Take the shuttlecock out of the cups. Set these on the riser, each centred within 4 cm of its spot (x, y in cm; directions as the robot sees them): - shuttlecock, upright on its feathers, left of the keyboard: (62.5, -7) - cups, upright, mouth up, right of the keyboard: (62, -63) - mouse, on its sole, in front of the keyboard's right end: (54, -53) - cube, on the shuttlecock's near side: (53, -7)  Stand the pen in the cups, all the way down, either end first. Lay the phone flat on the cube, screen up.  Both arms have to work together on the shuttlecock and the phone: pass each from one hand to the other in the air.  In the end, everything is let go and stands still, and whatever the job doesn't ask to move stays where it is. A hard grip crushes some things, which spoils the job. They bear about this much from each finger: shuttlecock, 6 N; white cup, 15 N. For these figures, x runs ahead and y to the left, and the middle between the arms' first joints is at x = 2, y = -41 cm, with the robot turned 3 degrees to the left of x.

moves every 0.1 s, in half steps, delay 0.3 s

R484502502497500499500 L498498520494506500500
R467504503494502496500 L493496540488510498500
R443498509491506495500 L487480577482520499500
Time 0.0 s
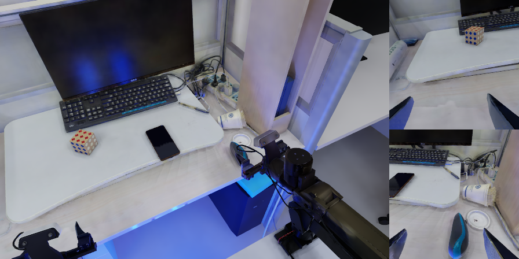C546 R542657379448523582584499554088 L418656315462522590593504538088

R426488516490510496500 L484468606479528502500
R400486520486512497500 L480466634473536503493
R384488523483514496500 L480470643468540501493
R379492522481514495500 L478478646462542498495
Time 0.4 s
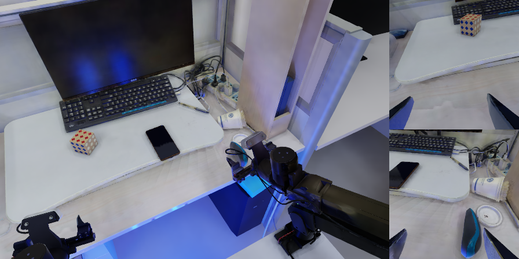C546 R533661378448535578583497556088 L416658324470537588595505530088

R382498519478514494500 L482488640457544496500
R396504515479512491500 L486496627457542496500
R409510510478510490500 L491498614459538495500
R426510509483510490500 L496500595462534497500
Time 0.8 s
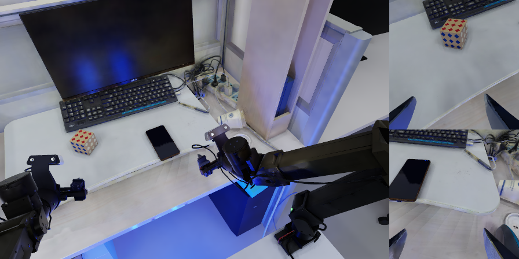C546 R510661381455548575585497553088 L410653352491556582600507506081

R434508508485508491500 L499500581466530497500
R451506507488508492500 L501502560472524496500
R461504505491506495500 L501502545476520495500
R473502503494506496500 L503500529482516494500
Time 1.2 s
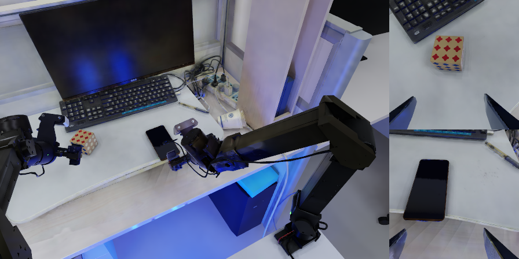C546 R492663383461560570587498550088 L406652376508574566598504483081

R479502502494504496500 L507498521488512496500
R491498504 L510498509492508497500
L511498500497506497500
R503496501 L509498496
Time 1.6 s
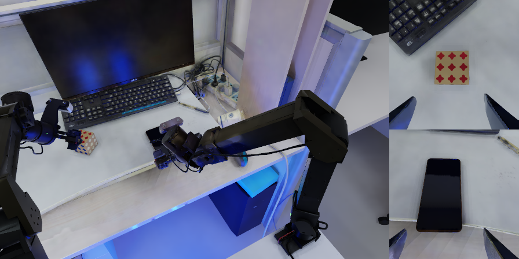C546 R484664384465566567588498548088 L405652385516582555596500473081

R501496502 L506496500
R501496502 L506496500
R501494502 L506496498
R501494502 L506496498
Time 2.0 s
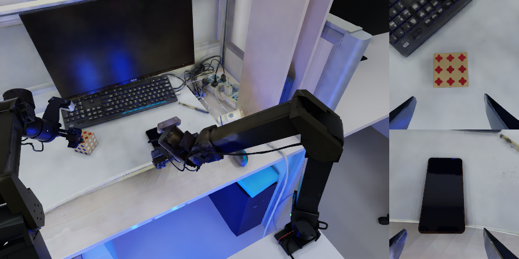C546 R483664384466567566588498548088 L405652386517583553596499471081

R501494502 L506496500
R501496502 L506496500
R501496502 L506496498
R501496502 L506496498
R501496502 L506496500
R501496502 L506496500
R501496502 L506496498
R503496501 L506496498
L506496500
L506496500
L506496498
L506496500
L506496500
L506496498
L506496500
L506496500
L506496498
L506496498
R490510508 L508512508
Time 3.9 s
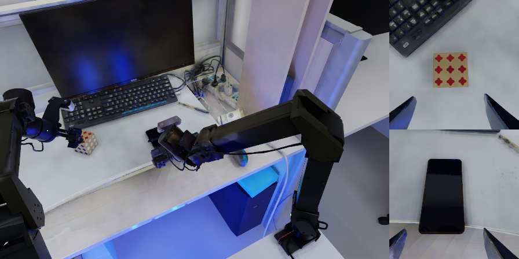C546 R483664384466567566588498547088 L405652386518583553596499471081

R479520517 L510528518499504498500
R467534531 L513550531501506497500
R462540540 L517562541502508499500
R465536536 L517554541502506499500
R472532531 L517544534
R477520523 L513524525
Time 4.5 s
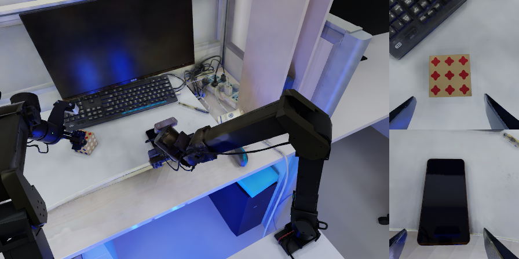C546 R480668387467567567589497546088 L406660390519584552595498469081

R483516516 L508512520
R488508507501498502468 L505502513504500500468
R490506502501498502468 L503498507503500501468
R494504500498498501479 L502496504503500501480
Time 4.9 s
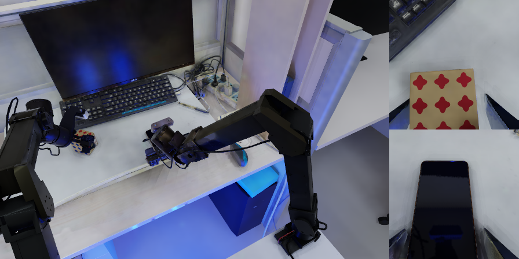C546 R477674393468567567589498545088 L408669395520584551594497467081

R496504500498498501485 L503496501500500500493
R495504498500498500485 L503496501500500500493
R495504498500498500484 L504496500500500500493
R496504500 L502496499
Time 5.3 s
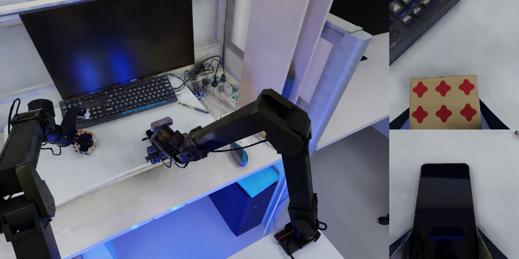C546 R476674394467566567589498545072 L408669396520583552594498467056

R496504500 L503496501
R496504500 L503496501
R496504500 L503496501
R496504500 L504496500
R496504500 L503496501
R497504499 L503496501
R497504497 L504496500
R497504497 L502496499
R497504499 L502496499
R497504497 L504496500
R497504497 L502498499
R497504497 L503496501
R497504499 L503496501
R499504498 L504496498
R498504496 L504496498
R498504496 L503496501
R499504498 L503496501
R499504498 L502496499
R499504498 L504496500
R498504496 L503496501
R499504498 L503496501
R499504498 L504496498
R498504496 L502496499
R498504496 L503496501
R499486498 L503484501
R498470496 L504472498
R493450499497480499490 L501450497
R487432501501464502490 L500436496
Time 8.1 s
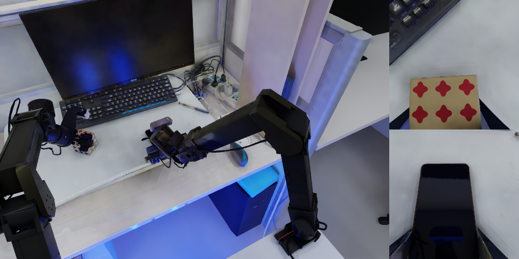C546 R476674394467566568589498545072 L408669396520583552594498467056

R476432506502444506490 L473442472502490499490
R474442511504432505490 L449462445499482498490
R470458506504424505490 L432480431499474498490
R467460503507420506490 L421484431503472501490
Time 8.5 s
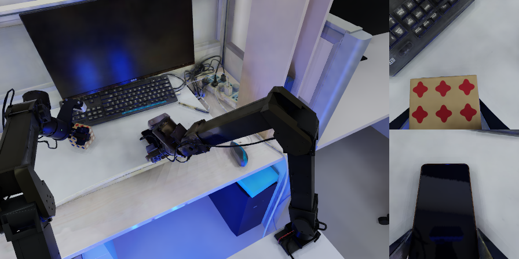C546 R475670392461569561583498555072 L408662396519583552594499467056

R466458501506418508490 L426488438505474502490
R466464497505418507490 L439488447505478502490
R472472494504418505490 L446486453505482502490
R475474491502418506490 L450488458505482502490
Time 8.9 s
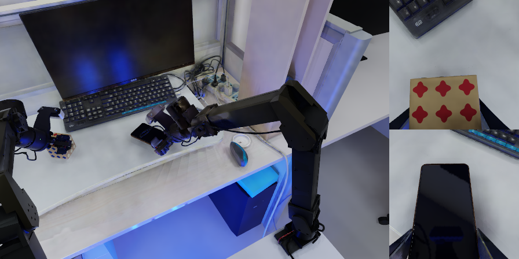C546 R471664395436569534548501588072 L395660382512584552598497483056

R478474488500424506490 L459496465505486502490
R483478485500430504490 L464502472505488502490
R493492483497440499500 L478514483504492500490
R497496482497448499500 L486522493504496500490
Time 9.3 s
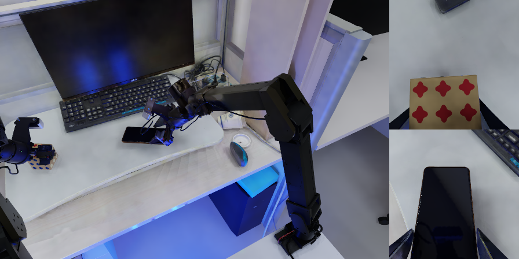C546 R465660397426567500502502600066 L385660372505584554600498495056

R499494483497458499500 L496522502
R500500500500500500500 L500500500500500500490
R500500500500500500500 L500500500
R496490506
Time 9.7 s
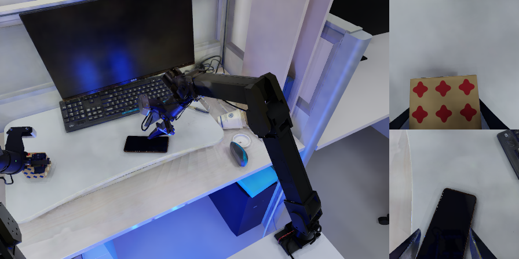C546 R462658397429566476468501595056 L381665368502584554600498500056

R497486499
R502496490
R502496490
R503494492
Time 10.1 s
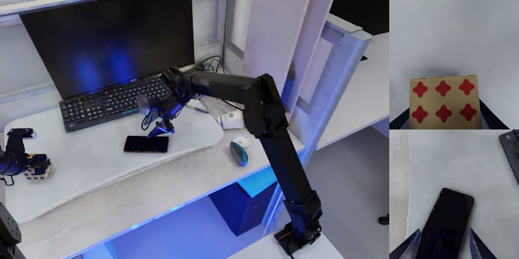C546 R461659398430567476467499594056 L381666368502584554600497500056

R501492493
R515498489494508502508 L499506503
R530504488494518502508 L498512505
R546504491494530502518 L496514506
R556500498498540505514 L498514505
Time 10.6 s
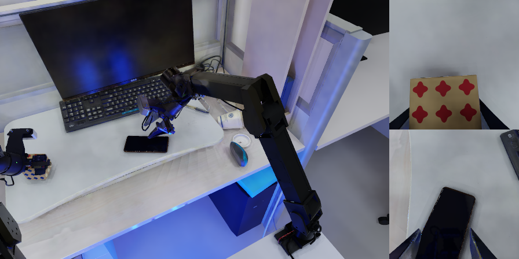C546 R462660398430567476467500594057 L381666368502584554600498500056

R553500502498540505520 L499508503
R542500502498534505513
R527496502498524505508
R520496500497518503500
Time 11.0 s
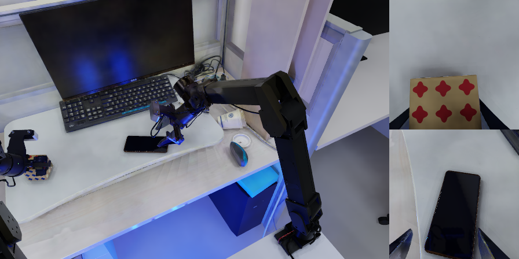C546 R470663395428567484482503598075 L380668369502584554600498500056

R510492502499510503500
R505492502
R502492499
R502492499
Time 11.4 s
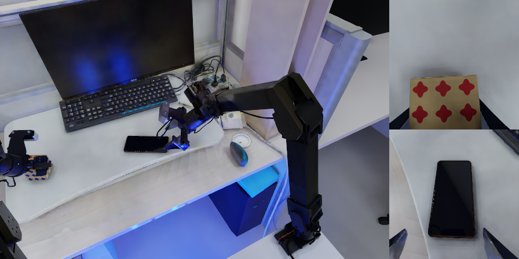C546 R477665395425566497499504600087 L380668369502584554600498500056

R502490499
R502490499
R502490499
R502492499
R502492499
R501494497
R501494497
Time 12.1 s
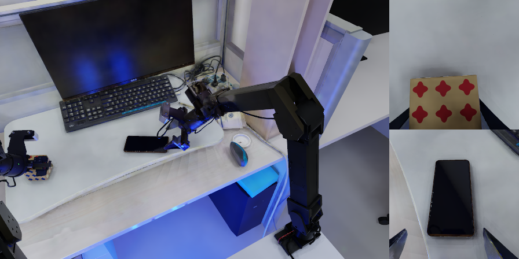C546 R477665395425566498500504600087 L380668369502584554600498500056

R501494497
R501496497
R501496497
R501496497
R501496497
R501496497
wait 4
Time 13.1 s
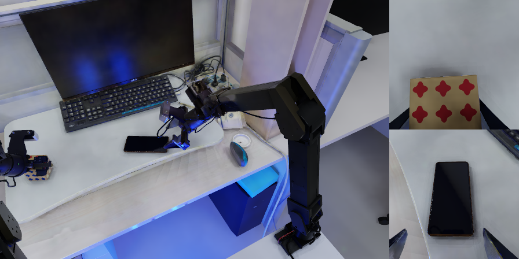C546 R477664395425566498500504600087 L380668369502584554600498500056

R487512501
R475524502500502500500
R464536507
R455538506502504499500
R456536508
R457532507
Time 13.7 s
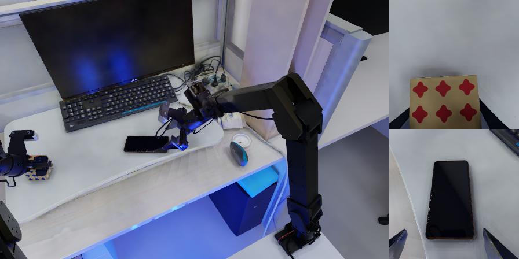C546 R475666395425566498501504600087 L380668369502584554600498500056

R468524507
R475518508
R486508508
R493508505
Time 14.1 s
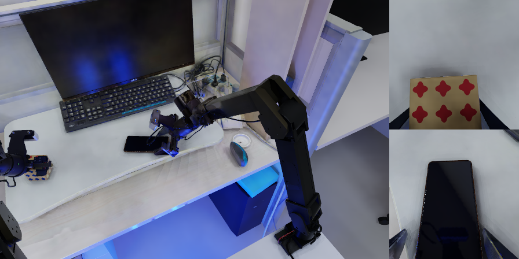C546 R468673395425566499502504600087 L380668369502584554600498500056

R497508503
R499508503
R499508503
R499508503
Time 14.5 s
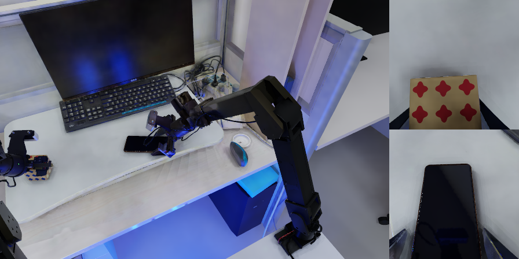C546 R466674396425566500503504600087 L380668369502584554600498500056

R499508503
R499508503
R499508503
R498506501
R500506500
R502506499
R502506499
R502506499
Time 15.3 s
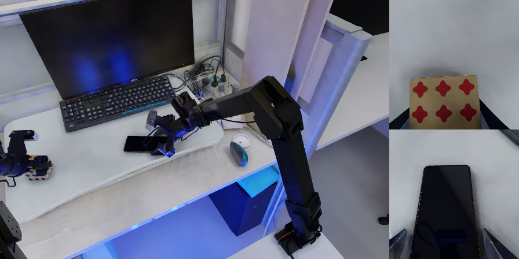C546 R466674396424565500503503600087 L380668369502584554600498500056

R502506499
R502506499
R502506499
R502504499
R502506499
R502506499
R502504499
R504504498
R504504498
R504506498
R504506498
R504506498
R504508498
R504508498499500498468
R504508498499500498468
R504508494497498499480
R504508494497500497485
R502506495497500497485
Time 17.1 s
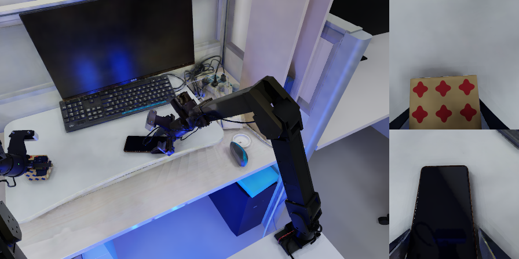C546 R465674397424565501503502600074 L380668369502584554600498500056

R505508496497500497485
R504508494
R504508494
R503506497
R503506497
R504508494
R504508494
R504508494
R505508496
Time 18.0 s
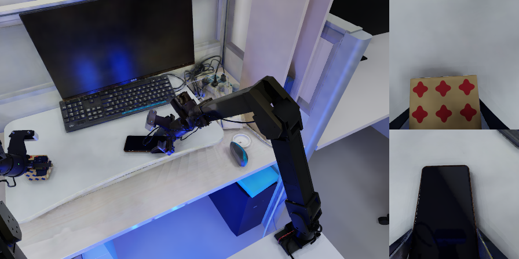C546 R465674397424565501503502600072 L380668369502584554600498500056

R505506496
R502506495 L500500500500500500527
R504508494 L500500500500500500527
R505508496 L500500500500500500519
R503506497
R503506497
R504506494
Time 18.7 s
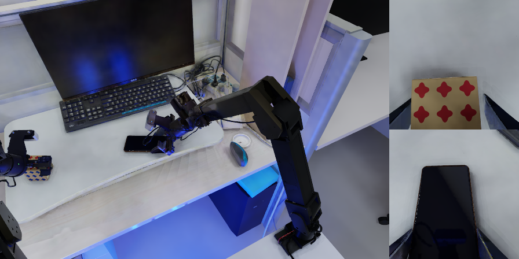C546 R465674397424565501503502600072 L380668369502584554600498500080

R505506496
R505498496 L500484494
R505490496 L500468489
R505474496 L508436482502504499500
R503458497 L515410479506510498500
R498438496501488502490 L553408493515532494500
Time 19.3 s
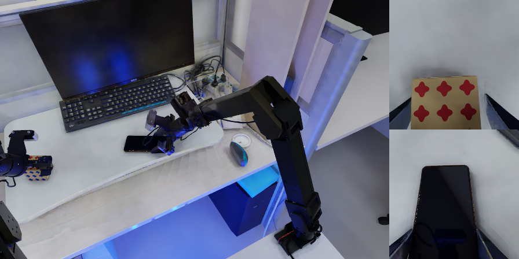C546 R465674397425566501503502600072 L380668369502584554600497500081

R491420499502476506490 L586418509521552489500
R483418496505464511490 L616446523526566485506
R482432492504458514490 L625464530528570484506
R486458488502458510490 L624484533528570484500
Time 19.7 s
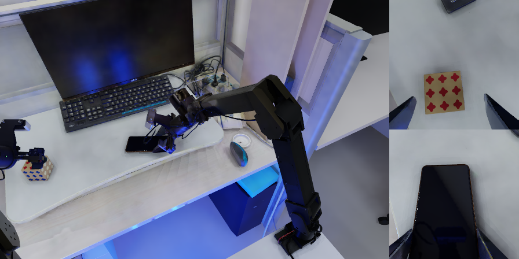C546 R467671396429570497501506600072 L385653367510580558599495489081

R488462488500458511490 L622498533528568484500
R486458488501462513490 L612508529524562486500
R486458488501464513490 L604504526523556488500
R489460489501470513490 L587500522521548489500
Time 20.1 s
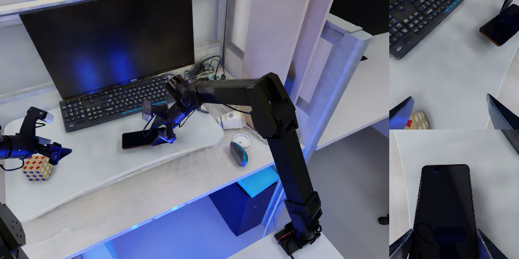C546 R465664396430569482481506598072 L407647374543567560585492449087

R490462487499472513490 L579500517520542490500
R492464490499478513490 L564500512515534489500
R490464491497480514490 L554500510511530491500
R490464491497484514490 L539498505508522492500
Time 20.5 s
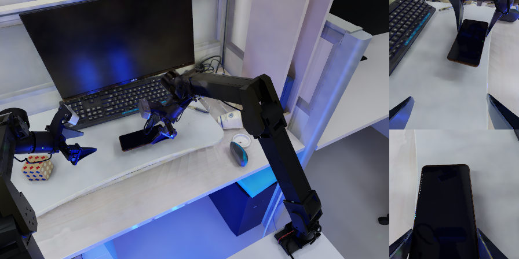C546 R464662396434569470464506593072 L425648379566556551563495423087

R490464491497486514490 L529498501504516494500
R490466491499490513490 L516496498503508497500
R491468493499494513490 L509496496
R491468493497496514490 L507498497
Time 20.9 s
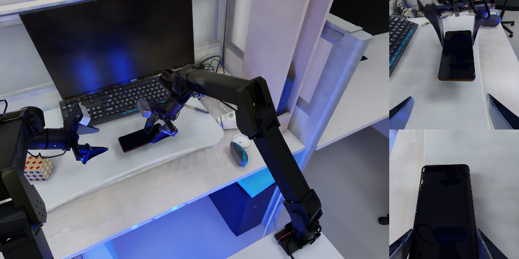C546 R463661395437569465456506590072 L433649382575550543550499413087

R491468493497496514490 L507494497
R489466494499496513490 L506494498
R489466494499496513490 L506494498
R490466496499496513490 L507494497
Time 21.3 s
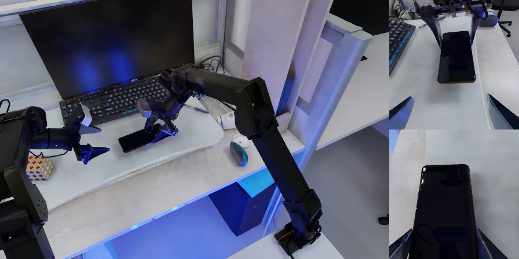C546 R463661395438569463455506589072 L434649382576550542548500412087

R490466496500496515490 L507494497
R490466496499496513490 L506494498
R490466496499496513490 L506492498
R490466496499496513490 L505492496
R490468496499496513490 L505492496
R490468496499496513490 L505494496
R491468495499496513490 L505494496
R491468495497496514490 L505492496
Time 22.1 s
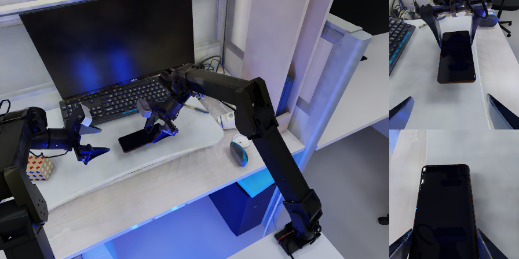C546 R463661395438569464455506589072 L434650382576550542548500412087

R492472497499496513490 L506494498
R492472497500496511490 L505494496
R492474497500496511490 L505492496
R492474497500498511490 L506492498
R494476496499498509490 L506492498
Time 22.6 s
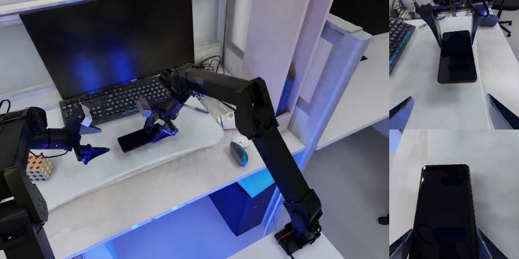C546 R463660395437568463454506589072 L434650382576550542548500412087

R494476496499498509490 L505492496
R494474496500498511490 L507494495
R492474497500498511490 L507494495
R492474497500498511490 L505494496
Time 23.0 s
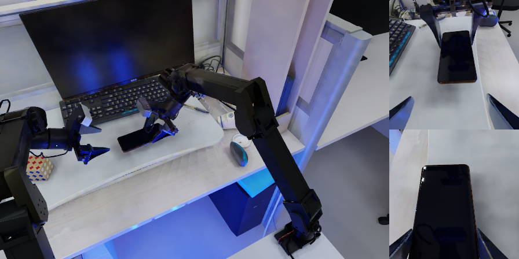C546 R463660395437568463454506589072 L434650382576550542548500412087

R492472497500498511490 L506492498
R492472497499498509490 L506492498
R494472496499498509490 L506492498
R494472496499498509490 L506492498
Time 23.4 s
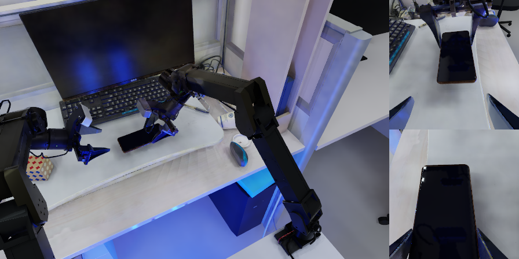C546 R463661395437568463454506589072 L434650382576550541548500412087

R494474496499498509490 L506492498
R494474496499498509490 L506492498
R494474496499498509490 L519504503500502496500
R494474496499498509490 L534518508500504494500
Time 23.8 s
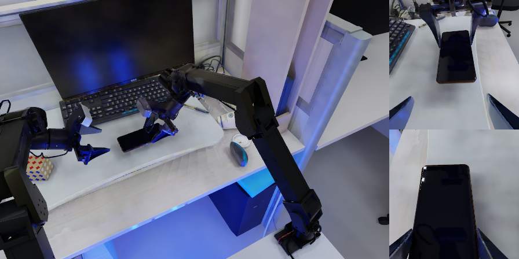C546 R463660395437568463454505589072 L434650382576550541548500412087

R495476498499498509490 L552536515499506492500
R496482500500498506490 L561544522497504493500
R497492499 L558542524498502494500
L551534524
L532522519
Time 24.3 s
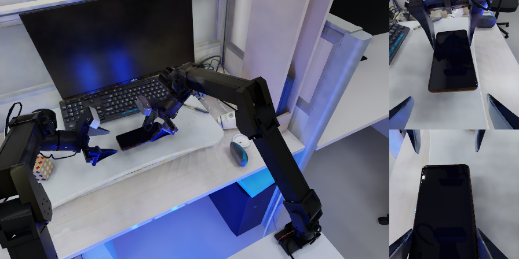C546 R462658395435566462453505588072 L440654383579548539546499411087

L521518515
L509514507496498502468
L503512503496498502468
L500508500496500502480
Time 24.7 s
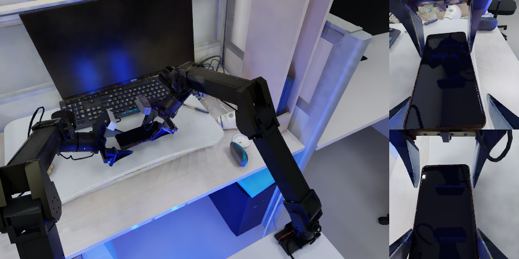C546 R462657395435565462453504588072 L449659387580546539544498410087

L500508500498500501485
L499508498496500500484
L499508498496498500484
L499508498
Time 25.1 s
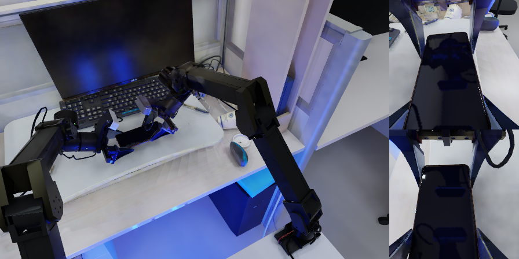C546 R462657395435565462453504588072 L450659388580546539545498410072

L499508498
L499508498
L499508498
L499506498
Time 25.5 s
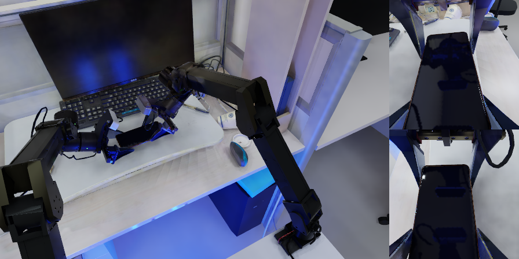C546 R462658395435565462453505588072 L450660388580546539544498410072

L499506498
L499508498
L499508498
L499506498
L499508498
L499508498
L499508498
L498508496
L499508498
L498506496
L497506497
L498508496
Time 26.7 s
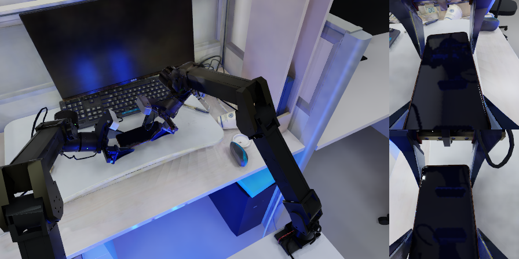C546 R462658395435565462453504588072 L450660388580545539544498410072

L498506496
L497506497
L497506497
L498508496
L498506496
L498506496
L498508496
L498508496
R500498500498500501514 L498506496
R500498500498500501512 L497506497
R501502502500500500509 L499506498
R508526508504504490500 L504494498
R510534509505504485500 L504490500
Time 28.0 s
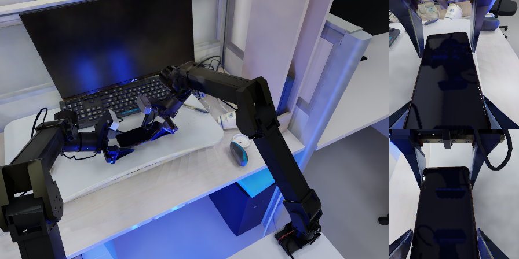C546 R462655394433563461452504588078 L450661388579547539545497411072

R512534508505504485500 L504490500505502496490
R524522516505504485500 L491484493505502496490
R535512522505504485500 L475478487505502496490
R566500529500514480500 L446468475505498496490
